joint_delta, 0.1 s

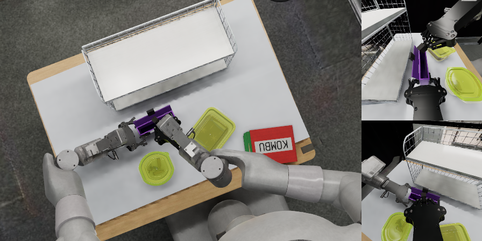R joints 9 8 -62 -90 31 23 -38, 399 114 148, 76 38 -53, 44 -90 -1, 0. L joints -41 31 87 -28 -53 -41 -65, 396 164 68, 5 -88 -47, -100 -5 0, 28. Camera 285 88 1378, 7 -3 -100, -38 -92 0

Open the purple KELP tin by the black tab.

R497504499490500505498500 L500500500500500500500472
